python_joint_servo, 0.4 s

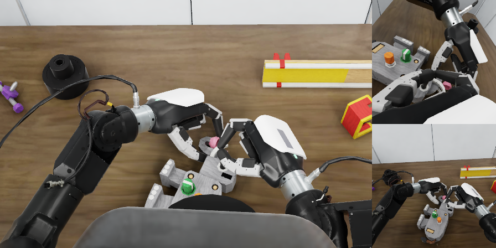R joints -48 -36 92 -23 37 26 -65, 414 -18 92, 17 87 -46, 96 -5 27, 0, tips -5 134 175, -4 152 172, -14 122 115, -33 124 111, -52 127 109. L joints -29 13 -26 22 21 -4 -39, 461 -2 27, -43 -56 -70, 79 -61 0, 44, tips 10 109 183, 8 173 178, 17 123 114, 36 124 110, 55 127 108. Camera -5 -6 864, 52 5 -85, 0 -100 -6
right.servo_j([-0.840, -0.622, 1.607, -0.401, 0.648, 0.454, -1.137])
right.gripper.move(0.000)
right.move_thumb(-0.005, 0.134, 0.175)
right.move_index(-0.004, 0.152, 0.172)
right.move_middle(-0.014, 0.122, 0.115)
right.move_ring(-0.033, 0.124, 0.111)
right.move_little(-0.052, 0.127, 0.109)
left.servo_j([-0.498, 0.221, -0.451, 0.383, 0.367, -0.072, -0.687])
left.gripper.move(0.044)
left.move_thumb(0.010, 0.109, 0.183)
left.move_index(0.008, 0.173, 0.178)
left.move_middle(0.017, 0.123, 0.114)
left.move_ring(0.036, 0.124, 0.110)
left.move_little(0.055, 0.127, 0.108)

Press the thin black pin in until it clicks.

right.move_index(-0.004, 0.151, 0.172)
left.servo_j([-0.497, 0.230, -0.449, 0.373, 0.361, -0.064, -0.696])
left.gripper.move(0.028)
left.move_thumb(0.009, 0.109, 0.183)
